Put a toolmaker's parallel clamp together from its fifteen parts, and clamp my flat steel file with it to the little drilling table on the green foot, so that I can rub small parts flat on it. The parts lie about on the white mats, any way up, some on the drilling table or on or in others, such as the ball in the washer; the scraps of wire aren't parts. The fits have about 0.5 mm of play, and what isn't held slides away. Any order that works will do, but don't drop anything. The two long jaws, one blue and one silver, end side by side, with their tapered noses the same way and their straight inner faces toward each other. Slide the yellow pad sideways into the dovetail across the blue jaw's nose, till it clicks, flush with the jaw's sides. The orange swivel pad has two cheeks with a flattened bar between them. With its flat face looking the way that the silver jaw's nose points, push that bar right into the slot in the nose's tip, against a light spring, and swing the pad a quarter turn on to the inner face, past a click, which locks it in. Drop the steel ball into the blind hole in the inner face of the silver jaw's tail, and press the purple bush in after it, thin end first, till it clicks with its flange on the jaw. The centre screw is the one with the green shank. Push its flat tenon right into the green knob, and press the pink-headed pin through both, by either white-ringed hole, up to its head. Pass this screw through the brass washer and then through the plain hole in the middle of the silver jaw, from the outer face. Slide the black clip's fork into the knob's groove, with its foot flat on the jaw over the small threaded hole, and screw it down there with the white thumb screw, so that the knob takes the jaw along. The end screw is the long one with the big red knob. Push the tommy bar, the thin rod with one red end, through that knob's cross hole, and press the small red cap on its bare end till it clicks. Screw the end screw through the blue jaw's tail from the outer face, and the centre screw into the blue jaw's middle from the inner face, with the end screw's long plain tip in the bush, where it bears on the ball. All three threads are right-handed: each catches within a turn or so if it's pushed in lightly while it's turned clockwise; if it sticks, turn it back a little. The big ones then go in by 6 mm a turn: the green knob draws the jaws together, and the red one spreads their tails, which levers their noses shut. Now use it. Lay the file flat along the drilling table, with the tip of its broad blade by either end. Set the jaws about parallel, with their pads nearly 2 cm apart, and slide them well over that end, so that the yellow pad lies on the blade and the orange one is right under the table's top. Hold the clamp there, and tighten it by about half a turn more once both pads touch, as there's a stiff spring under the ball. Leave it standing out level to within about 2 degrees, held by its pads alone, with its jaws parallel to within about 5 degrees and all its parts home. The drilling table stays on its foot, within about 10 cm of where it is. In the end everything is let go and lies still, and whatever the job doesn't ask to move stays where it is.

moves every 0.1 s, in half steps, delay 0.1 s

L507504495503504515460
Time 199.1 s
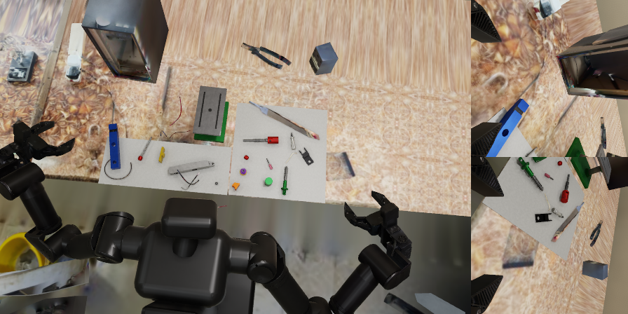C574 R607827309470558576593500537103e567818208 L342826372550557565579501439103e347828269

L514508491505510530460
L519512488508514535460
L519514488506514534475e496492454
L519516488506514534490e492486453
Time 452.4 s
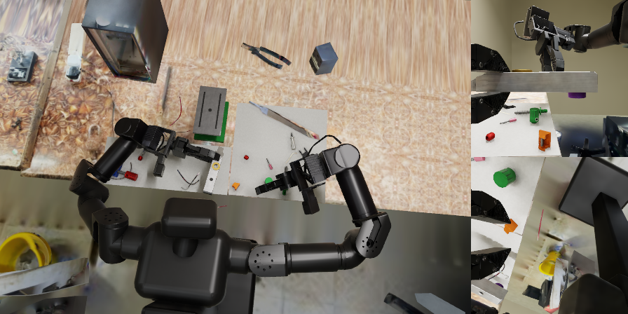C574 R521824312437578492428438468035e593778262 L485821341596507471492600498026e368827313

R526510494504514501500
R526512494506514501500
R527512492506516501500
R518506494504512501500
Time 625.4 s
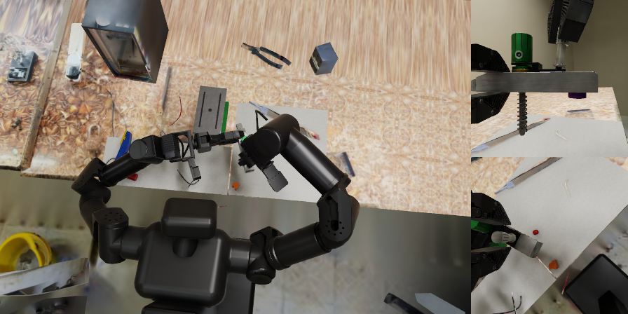C574 R511797336493597523419508441032e566729279 L507809360597510521489599506026e370829313

hold
hold
hold
hold
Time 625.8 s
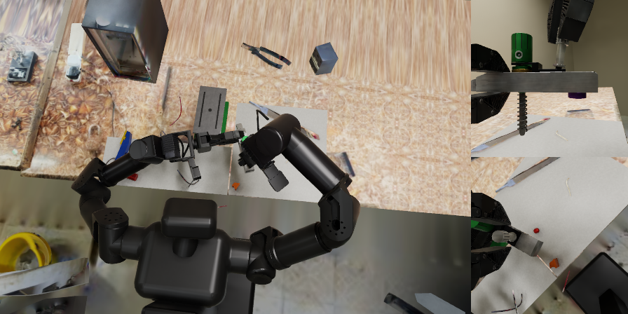C574 R510797336492597523420507441032e566729279 L507809360597510521489599506026e370829313

R500500500498500502468
R500500500500500500468
R500500500500500500477
R500500500500500500484
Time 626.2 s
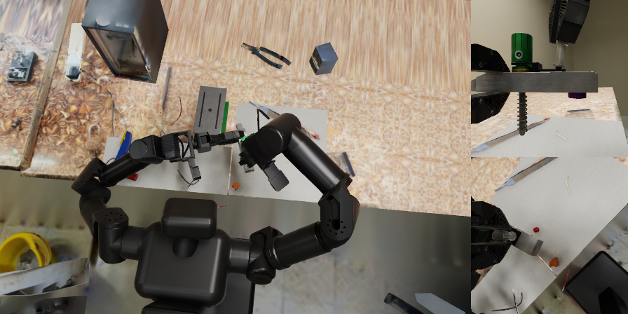C574 R510797336491597522420506441017e566730280 L507809360597510521489599506026e370829313

R502500500500500500484
R502500500500500500484
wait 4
R501500504494500501490
R501500506485498501490
R500502508485498501490
R500502508485498501490
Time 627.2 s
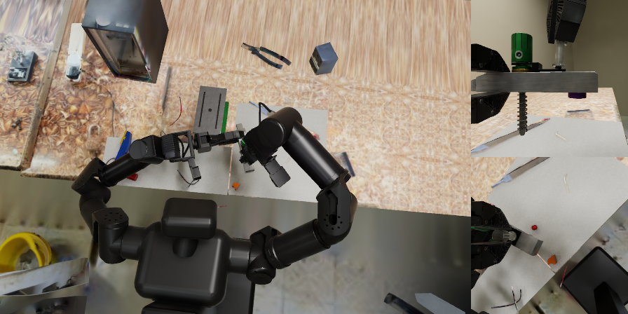C574 R511797336490598516420502440017e564729282 L507809359597509521489599506026e370829313

R500502508484498500490
R500502508485498501490
R499498504492500498490
R500494500e474474490 L500496498
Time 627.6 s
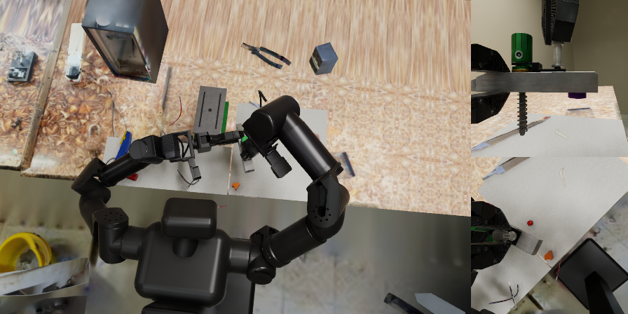C574 R510797338489599506421495439017e559727286 L507810360597510521489599505026e370829313

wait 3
R500502502
hold
R500502500495540503490
R500502500493578505490
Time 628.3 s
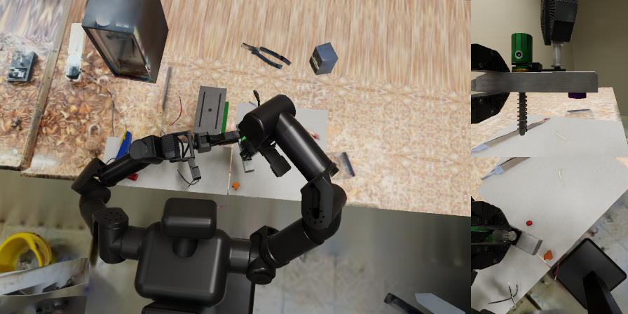C574 R510797338489599505418494443017e553722283 L507810359597510521489599506026e370829313

R508498502491598504490e378416423 L502496500
R516498504491598502490 L502494500
R518498504492598500490 L502496500
R516500502492598500490e408478462 L502496500
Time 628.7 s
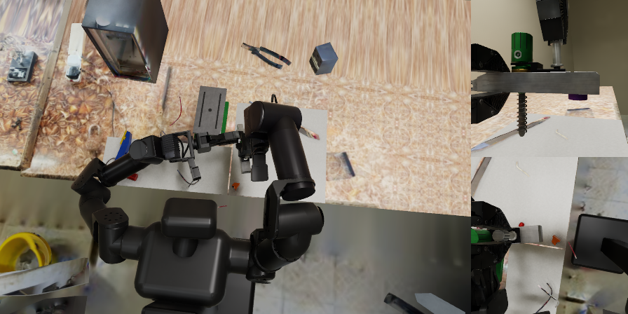C574 R509797338487599505401487505017e533710272 L507810359597510521489599506026e370829313

R516500502490596500490e471488454 L502496500
R513502497489598504490 L503498497
R511502496491598504490 L503498497
R509502496491594504490e497492442 L501498496
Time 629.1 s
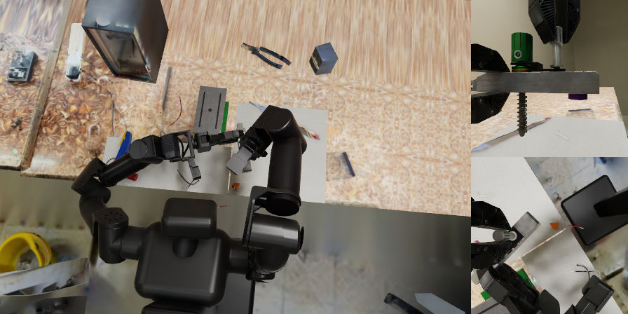C574 R509797338488599505428488569017e522706263 L506810360597510522489599505026e370829313

R507502495489592504490e499496451 L501498494
R501502494489592504490 L501498494
R501502496496552501490 L501498494
R501502496500512498490e502500490 L501500494
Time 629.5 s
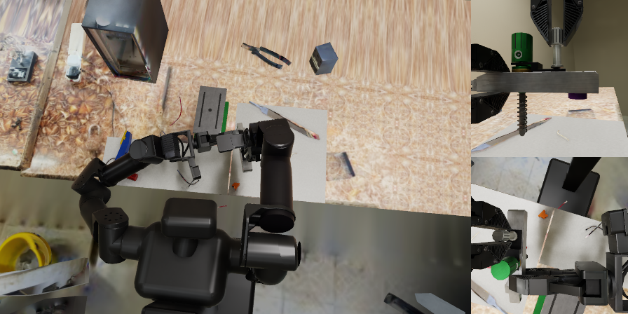C574 R510797338488599505485493599017e520705255 L507810360597510521489599505026e370829313

Re511500498
hold
hold
hold
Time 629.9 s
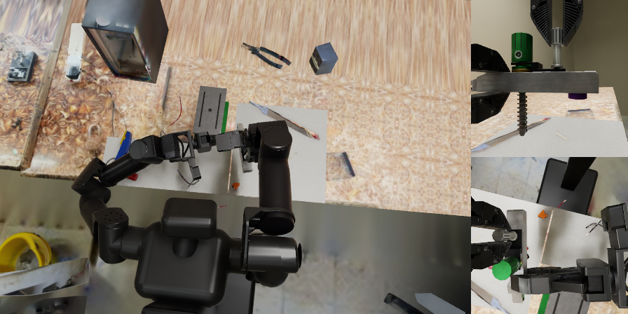C574 R510797338489599506487493599017e520705253 L507810360597510521489599506026e370829313

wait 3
R502500502496542501490
R502500502491584504490
R500500500489596504490e495500505
R500500502491596502490e503500521
R499500504491596504490
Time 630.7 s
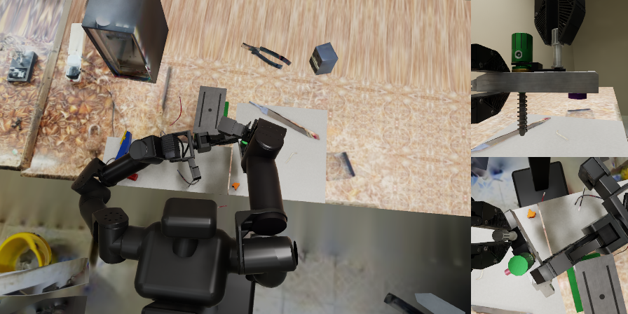C574 R511798337488599505545500589017e518705254 L507810360597510521489599506026e370829313

R499500504489596504490
R501500506489596504490e509506558
R500500508489594504490e514508555
R502500509493552503490
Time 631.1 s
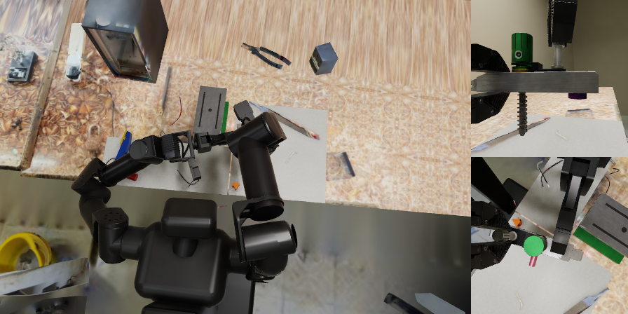C574 R510798337489599506593508536017e518706262 L507810360597510521489599506026e370829313

R504498509500516502490
R504498509
R504498509
R504500509
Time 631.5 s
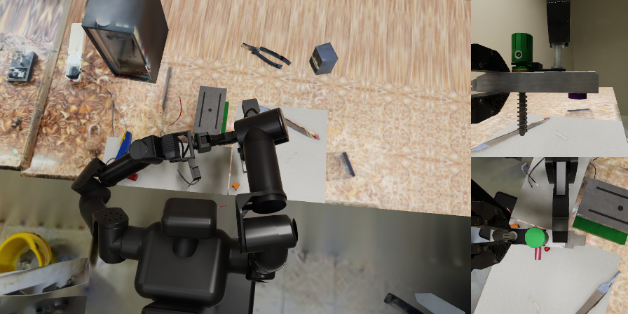C574 R510798337488599505597510522017e519707265 L507810360597510521489599506026e370829313

R504500509
R504498509
R504498509
R504498509502500498515
R504498509502500498515
R503500507502500498513
R498502502500500500505 L498504510
L498504510
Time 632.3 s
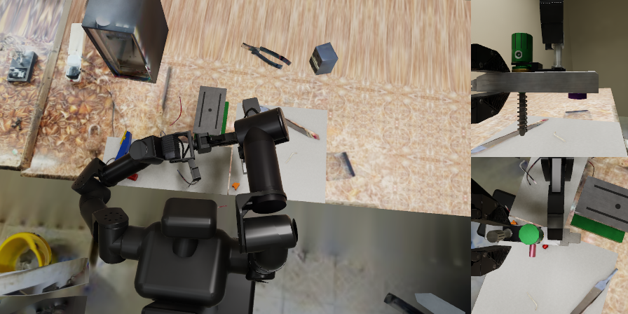C574 R511798338489599506597509522030e518707265 L507809358598509520490599506026e370829313

L498502508
L499502506
L499502506
L499502506
L499502506
L499502506
L499502504
hold
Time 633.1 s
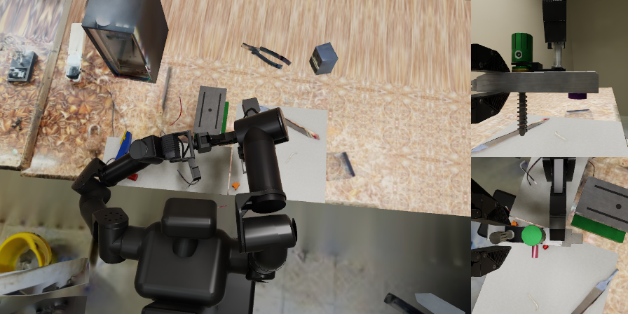C574 R511798338489599506597509522030e520707265 L507809359597509521489599506026e370829313

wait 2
R500500500505456497500
R500500500510412494500
R481500496510394500500e676542518
R481502494508394500500e659558522
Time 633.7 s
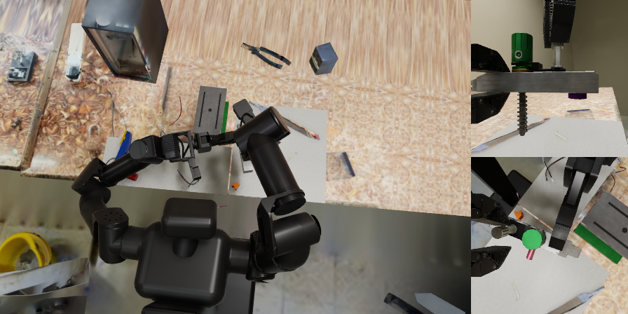C574 R513797339492599507581503558030e535709266 L507809360597509521489599506026e370829313

R481502494508392500500
R483504492509388498500
R491504488509386496500
R495506487510388494500e591568498
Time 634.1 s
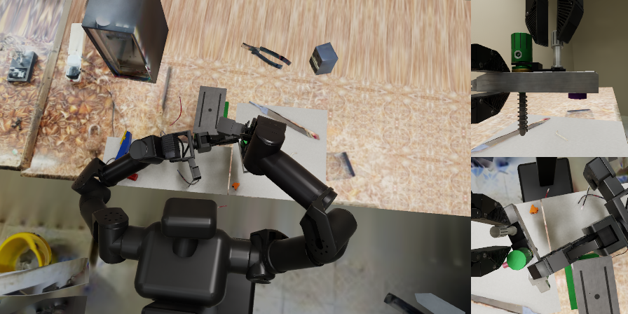C574 R511797340490599507518495598030e559720268 L507809360597509521489599506026e370829313

R496506489509394496500e578570510
R495506493509396496500
R499506496509398496500
R500502500509400496500
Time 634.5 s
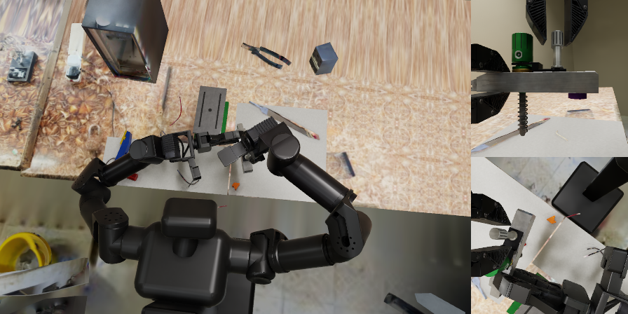C574 R511797338491599507442489580030e573732270 L507809360597509521489599506026e370829313

R500502502509400496500
R500502502509398496500
R499502504509398496500
R499502506509398496500
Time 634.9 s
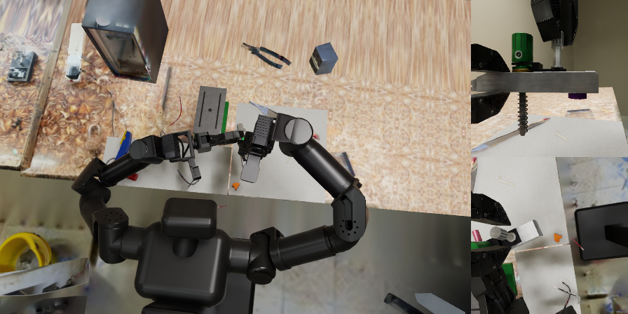C574 R511797337490599506402489517030e575739279 L507809360597509521489599506026e370829313

R497502505510398494500
R497502503510398494500
R495502503505442497500
R495502505502486500500
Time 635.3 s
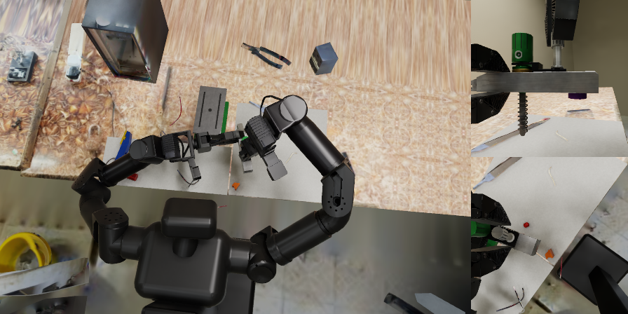C574 R511797337490599506414494449030e569742292 L507809360597509521489599506026e370829313

hold
hold
hold
hold
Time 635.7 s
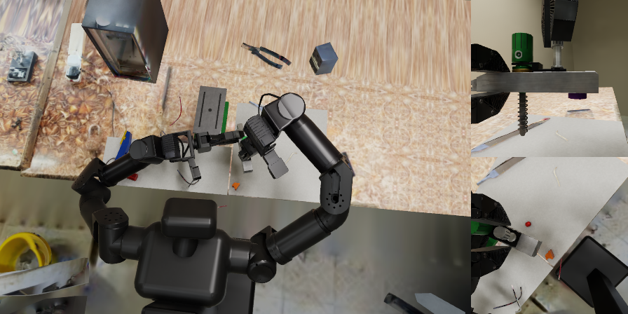C574 R511798338490599506416495446030e568743294 L507809360597509521489599506026e370829313

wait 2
R502500500497498512500
R504500501495498521500
R509502504494500525500
R505502503497500514500
hold
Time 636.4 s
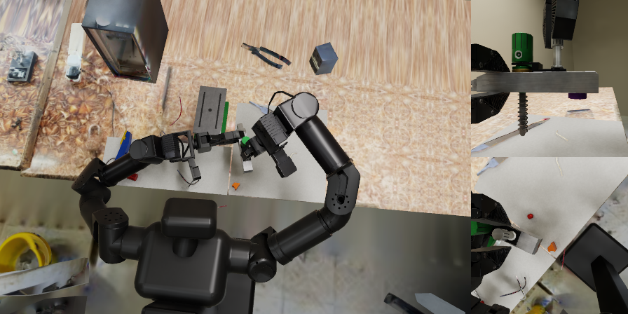C574 R511798338477597503418482445030e572747293 L507809360597509521489599506026e370829313

hold
hold
R500498500500500500469
R500498500500500500469
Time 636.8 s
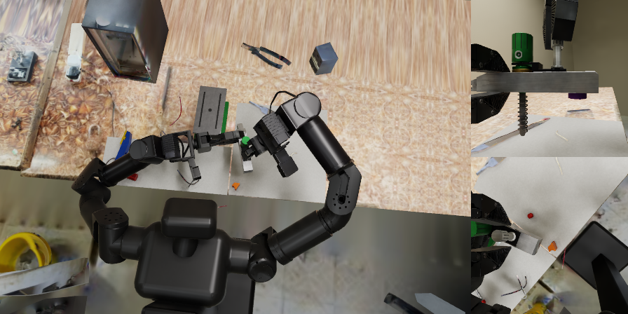C574 R511798338476597503418482445026e572748293 L507809360597509521489599506026e370829313

R500500500500500500479
R500500500500500500484
R500500500500500500484
R500500500500500500484
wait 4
R498498500502500492490
R496498499504500484490
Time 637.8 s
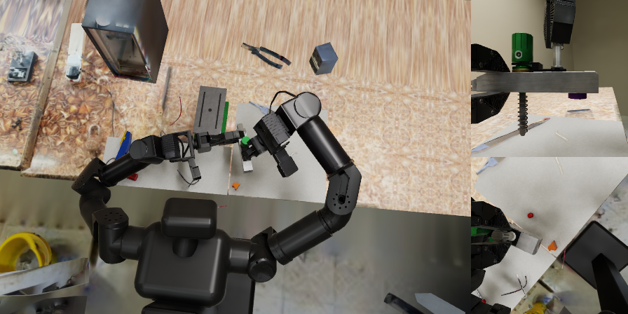C574 R511798338477597503418482446017e572748294 L507809360597509521489599506026e370829313

R496498499503500486490
R496498499503500488490
R497500497504502484490
R497500497503502486490
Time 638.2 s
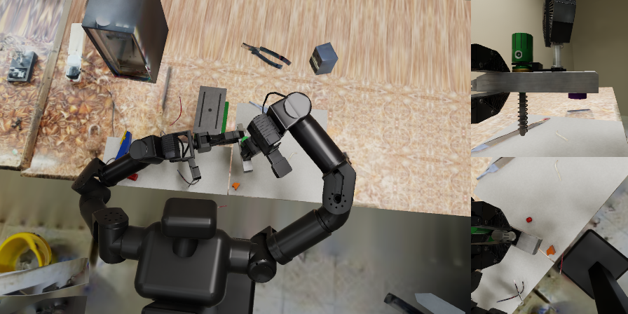C574 R510798338486599505417490446017e569744294 L507809360597509521489599506026e370829313

R500498498501500494490
hold
hold
hold
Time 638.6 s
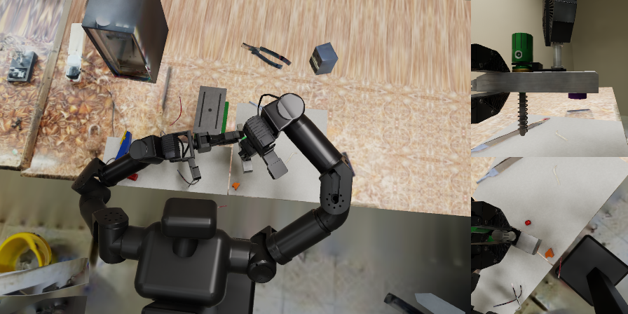C574 R510797337489599505416494446017e568742293 L507809359597509521489599506026e370829313

hold
R502500500498528502490
R502500502495556503490
R502500498493566505490
R503500497493566503490
R503498497493568503490
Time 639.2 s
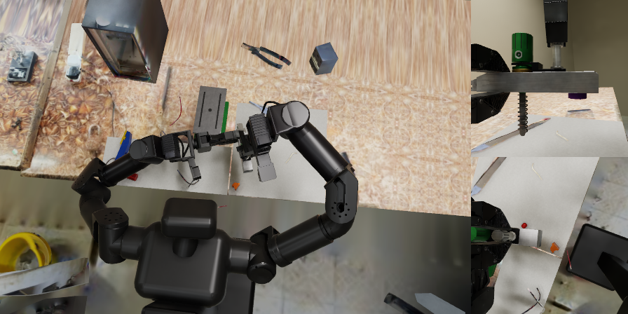C574 R510798338490599505402491482017e572741287 L507809360597509521489599506026e370829313

R503498497495568503490
R502498498495566505490
R502498498495566505490
R500498498495566503490
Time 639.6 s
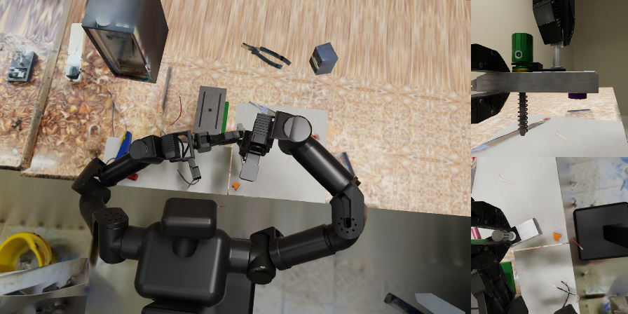C574 R510798338489599505406488531017e575738277 L507809360597509521489599506026e370829313

R500498498495566503490
R502498498495566503490
R502498500495566503490
R502498500495566503490
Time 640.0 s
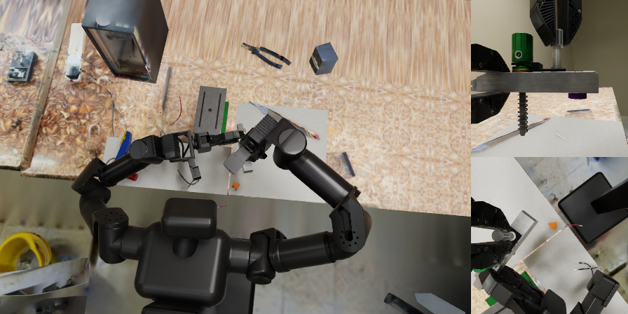C574 R510798337489599505433489573017e575734271 L507809359597509521489599506026e370829313

R502498500495566503490
R502498500496566501490
R502498500494566501490
R502498500494564501490
